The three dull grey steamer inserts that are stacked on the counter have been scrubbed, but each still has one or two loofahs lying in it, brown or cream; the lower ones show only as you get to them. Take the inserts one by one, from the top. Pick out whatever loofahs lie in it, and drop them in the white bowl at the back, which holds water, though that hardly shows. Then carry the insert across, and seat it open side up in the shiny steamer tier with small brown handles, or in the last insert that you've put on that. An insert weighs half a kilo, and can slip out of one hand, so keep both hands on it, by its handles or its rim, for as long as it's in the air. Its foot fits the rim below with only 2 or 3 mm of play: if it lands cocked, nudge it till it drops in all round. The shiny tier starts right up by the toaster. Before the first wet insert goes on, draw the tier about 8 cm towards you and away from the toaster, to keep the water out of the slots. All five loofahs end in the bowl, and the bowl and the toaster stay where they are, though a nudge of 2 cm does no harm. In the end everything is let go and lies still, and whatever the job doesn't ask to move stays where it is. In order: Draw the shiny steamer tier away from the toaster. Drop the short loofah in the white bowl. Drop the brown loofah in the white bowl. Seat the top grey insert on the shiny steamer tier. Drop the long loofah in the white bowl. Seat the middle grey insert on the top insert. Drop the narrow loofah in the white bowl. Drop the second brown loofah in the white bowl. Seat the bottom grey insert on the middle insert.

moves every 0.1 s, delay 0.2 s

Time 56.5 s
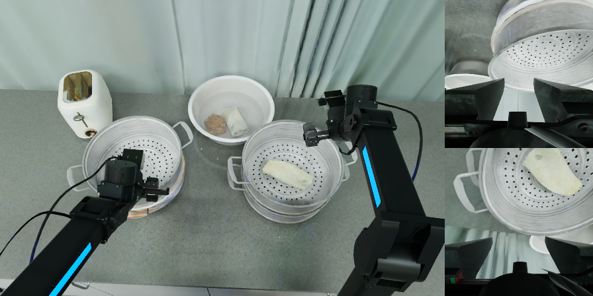C558 R569671370492585552401500484082 L447681340506576565400500510040

L499497502
L499496502
L499496502
L499496502
L499497501
L499498501
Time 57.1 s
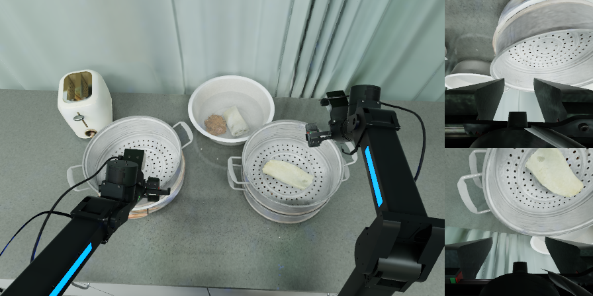C558 R570671370491585551401500484082 L447681341506575565400500510040

hold
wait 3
R497504498499497499500
R494508497499493499500
R489515495498487499500
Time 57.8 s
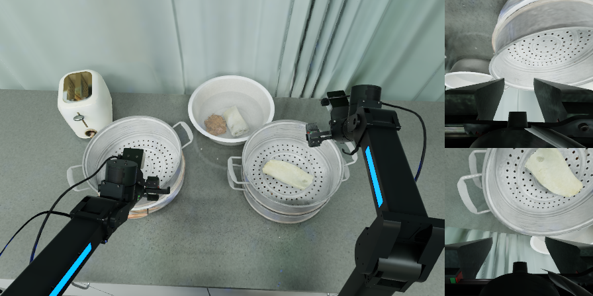C558 R570671370491585551401500483082 L447680341506575566400500509040

R485519495498482498500
R483521495498480498500
R482521495498479498500
R482521494498479498500
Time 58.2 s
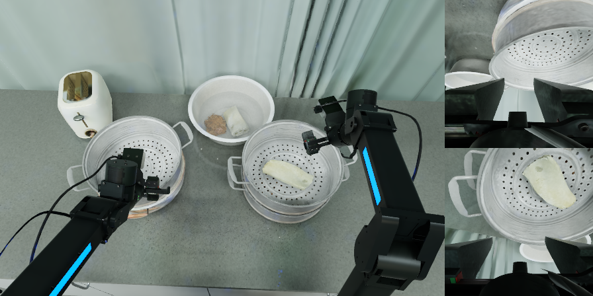C558 R566677368483587546406501465082 L447680341506575566400500509040

R482522493498478498500
R482522493497478498500
R482522492497478499500
R482521491497479499500
